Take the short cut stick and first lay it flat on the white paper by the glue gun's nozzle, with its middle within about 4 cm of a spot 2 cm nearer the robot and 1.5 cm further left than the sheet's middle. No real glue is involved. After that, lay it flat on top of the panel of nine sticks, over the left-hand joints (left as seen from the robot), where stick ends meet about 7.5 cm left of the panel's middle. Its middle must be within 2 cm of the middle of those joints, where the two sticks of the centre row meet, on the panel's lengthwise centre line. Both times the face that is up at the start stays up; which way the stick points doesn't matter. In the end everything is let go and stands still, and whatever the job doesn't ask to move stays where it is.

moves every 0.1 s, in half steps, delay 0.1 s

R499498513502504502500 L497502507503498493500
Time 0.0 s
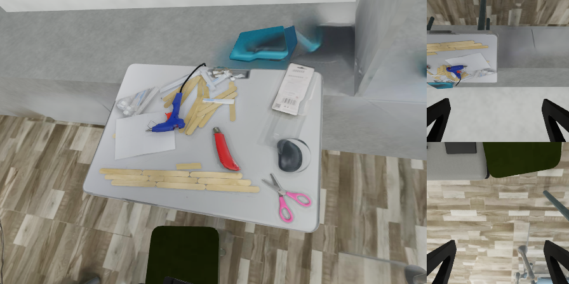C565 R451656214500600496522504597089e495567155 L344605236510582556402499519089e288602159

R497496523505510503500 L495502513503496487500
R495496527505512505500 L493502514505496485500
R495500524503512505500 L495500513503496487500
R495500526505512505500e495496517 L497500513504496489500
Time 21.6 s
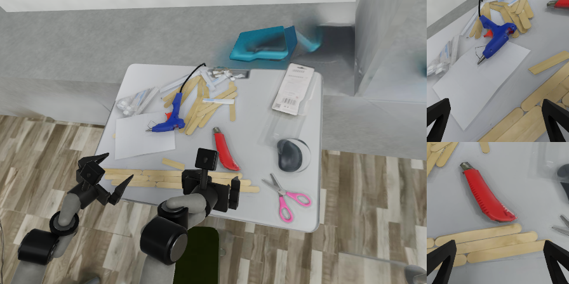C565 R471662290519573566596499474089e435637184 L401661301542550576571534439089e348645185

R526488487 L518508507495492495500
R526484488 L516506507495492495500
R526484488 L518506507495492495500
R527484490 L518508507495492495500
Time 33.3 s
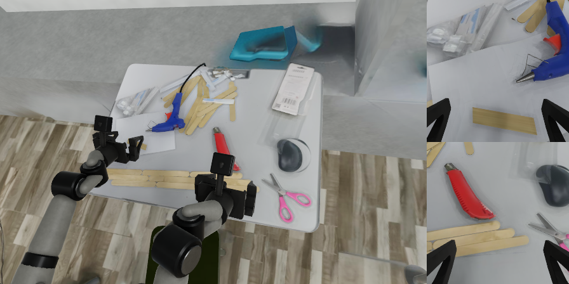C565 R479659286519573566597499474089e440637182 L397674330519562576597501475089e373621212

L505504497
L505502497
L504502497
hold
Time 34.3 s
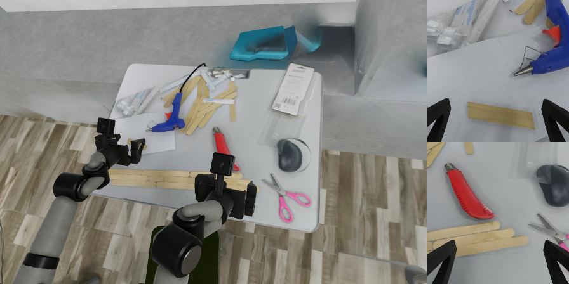C565 R479659286519573566597499474089e440637182 L398677328520564574596500473089e373622212

L501504504
L501504504
L498506502500502500500
L497500507
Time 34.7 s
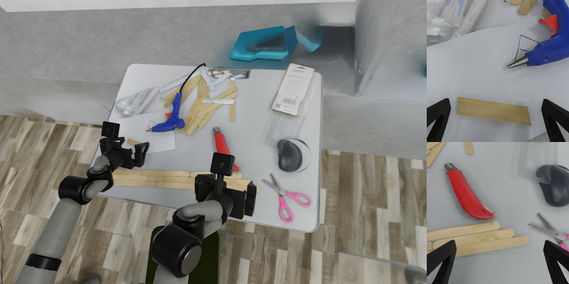C565 R479659286519573566597499474089e440637182 L399681327522564573596499472089e373622212

L498494509
L495498507
L496504503
L494504501
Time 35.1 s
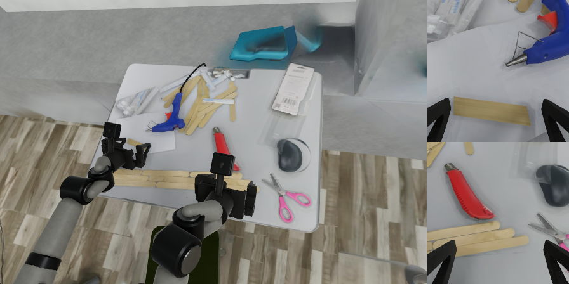C565 R479659286519573566597499474089e440637182 L400682327523564573596499471089e373621212

L493500504
L492502502
L492502502
L494506499
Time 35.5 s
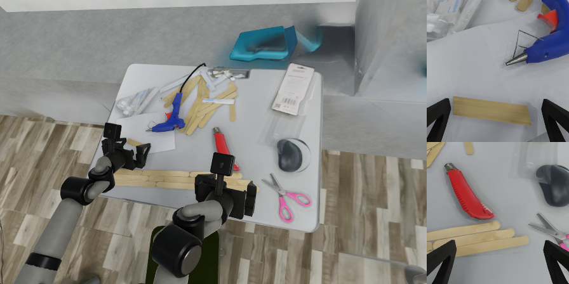C565 R479659286519573566597499474089e440637182 L399682327523564574596499471089e373621212

L492502502
L495498503
L495498503
L495498503
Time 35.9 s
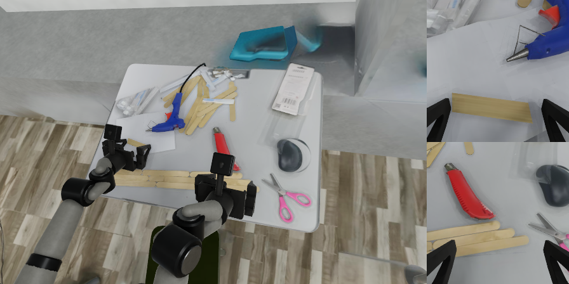C565 R479659286519573566597499474089e440637182 L399683326523564573596499471089e372621212

L495498503
L495498503
hold
hold
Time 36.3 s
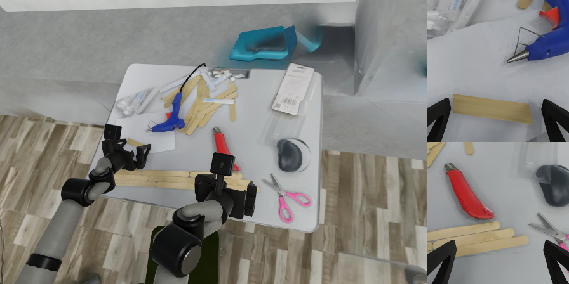C565 R479659286519573566597499474089e440637182 L399683327523563574596499471089e372621212

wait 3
L500500500
hold
L500502498500500500495
L500502498500500500495
L498504498500500500495
L500504498500500500495
L500502498500500500495
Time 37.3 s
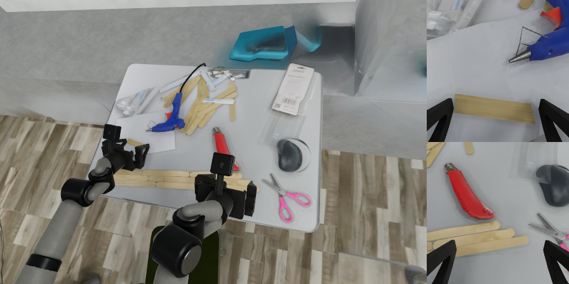C565 R479659286519573566597499474089e440637182 L399683327523563574596499471082e372622212

L500504498500500500495
L500502500500500500495
L500500500500500500495
L502498500500500500495
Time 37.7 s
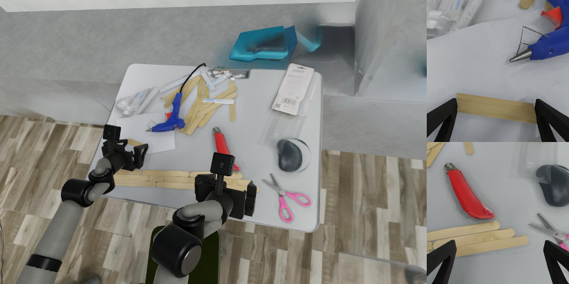C565 R479659286519573566597499474089e440637182 L399683327523563574596499471075e372622212

L500500500500500500495
L500500500500500500495
L501490506500500500508
L502480510
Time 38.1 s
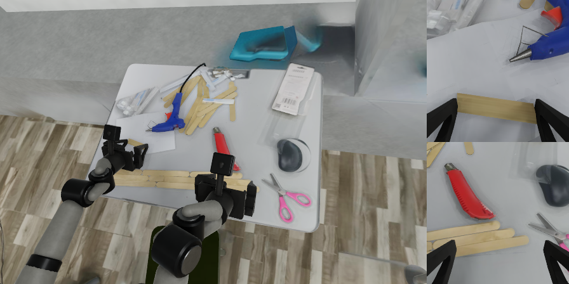C565 R479659286519573566597499474089e440637182 L399683327523563574596499471075e372622212

L511460506
L519440502
L534436475502494500500
L548446445500488498500
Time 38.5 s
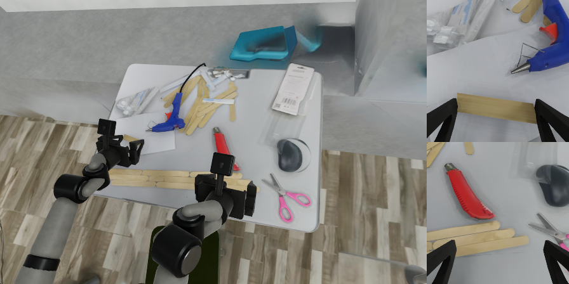C565 R479659286519573566597499474089e440637182 L399674328521562575596501473075e373624209

L545488423495486497500
L529518423494488499500
L515524436496490501500
L512528440498490500500
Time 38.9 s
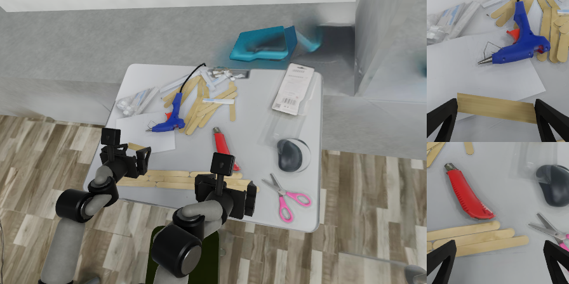C565 R479659286519573566597499474089e440637182 L409668315517562577598499479075e380632198

L513530442498492500500
L515532446498494498500
L505522466
L499520478
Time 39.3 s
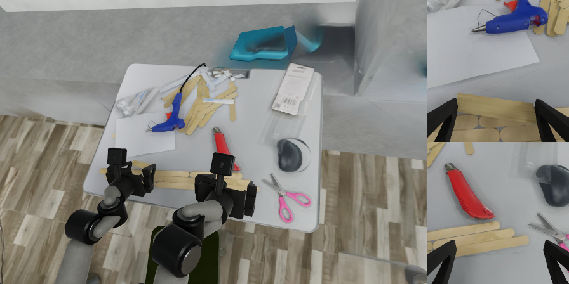C565 R479659286519573566597499474089e440637182 L410676303512564576599499484075e382638188

L501518484e514504479
L499518484500496502500e516504478
L507522482
L504514489
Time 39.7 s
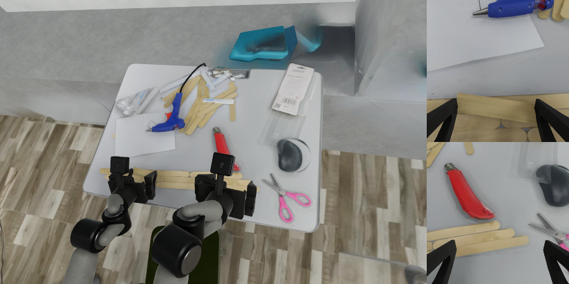C565 R479659286519573566597499474089e440637182 L410679300510564576599501486075e383639184

L503506493
L501508494
L499508496
L501508496
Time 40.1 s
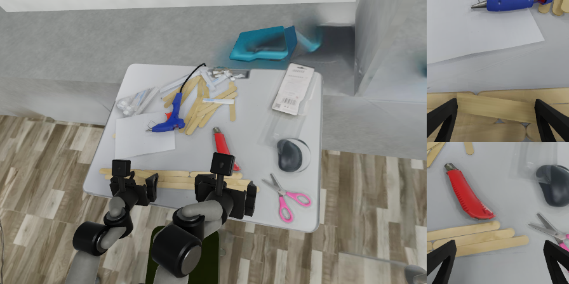C565 R479659286519573566597499474089e440637182 L410680299510564576599500486075e383640183

L499510494
L498514492
L499512494e508500490
L502506498e509498494
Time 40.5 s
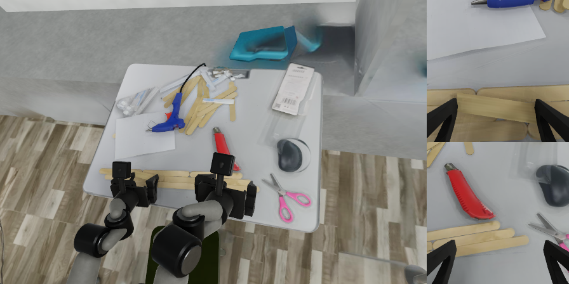C565 R479659286519573566597499474089e440637182 L410682299510563577599501487075e383640182

L506502499
L504498501
L504498501
L504498501
L504498501
hold
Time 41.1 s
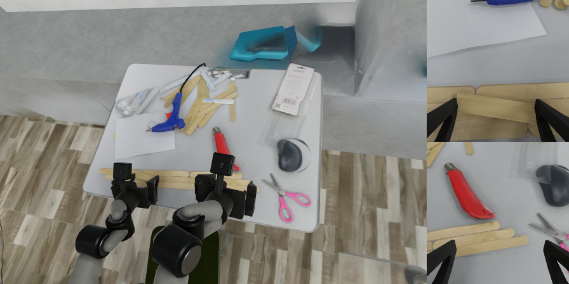C565 R479659286519573566597499474089e440637182 L410682298510563577599501487075e384640182

hold
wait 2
L500500500500500500516
L500500500500500500516
L500496502500500500510
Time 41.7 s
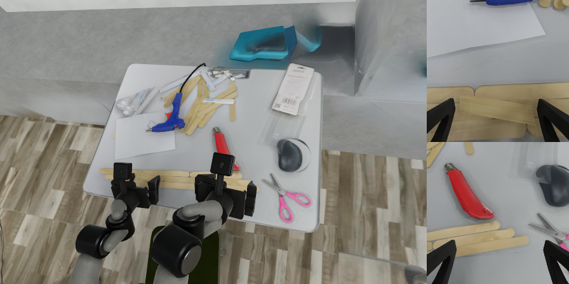C565 R479659286519573566597499474089e440637182 L410682298510563577599501486089e384640182

L500494502
L500484502
L498474500
L491452498
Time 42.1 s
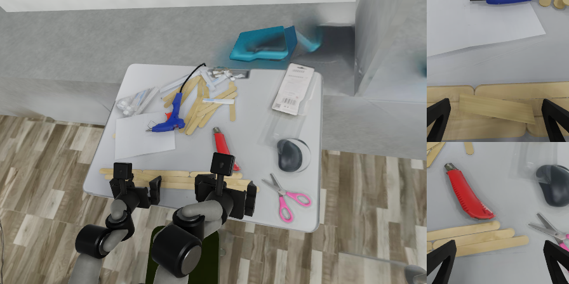C565 R479659286519573566597499474089e440637182 L410681298510564576599500487089e384640182

L489436496
L466428493
L448428486
L433430483
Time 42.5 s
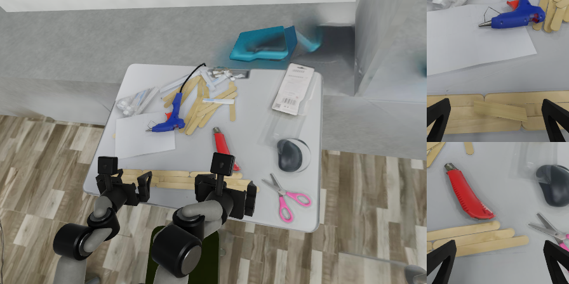C565 R479659286519573566597499474089e440637182 L407667297511563577599499486089e383640181

L433434481
L458464486
L485486497
L502504498
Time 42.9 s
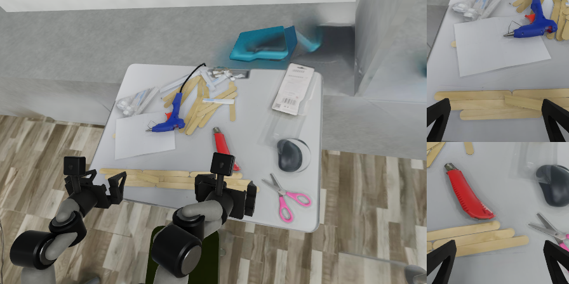C565 R479659286519573566597499474089e440637182 L396657295510563577599500487089e378643180

hold
hold
hold
hold
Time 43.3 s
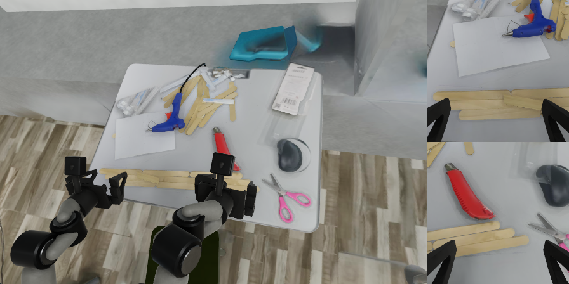C565 R479659286519573566597499474089e440637182 L396657294510563577599500487089e378643180

hold
hold
hold
hold
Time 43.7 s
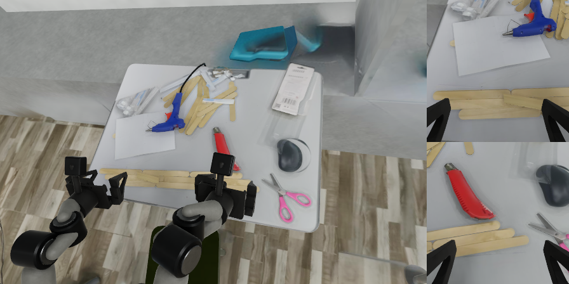C565 R479659286519573566597499474089e440637182 L396657294510564577599500487089e378643180

hold
hold
hold
hold
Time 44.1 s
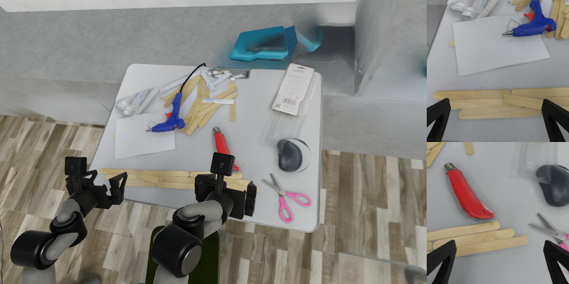C565 R479659286519573566597499474089e440637182 L396657294510564577599500487089e378643180

hold
hold
hold
hold
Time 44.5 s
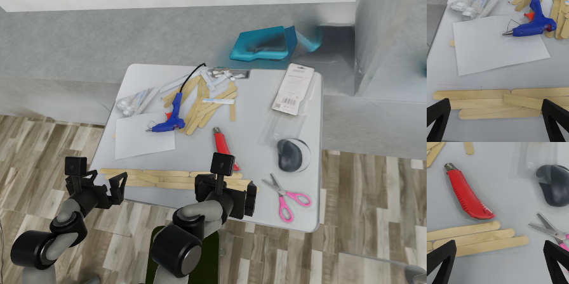C565 R479659286519573566597499474089e440637182 L396657294510564577599500487089e378643180

done
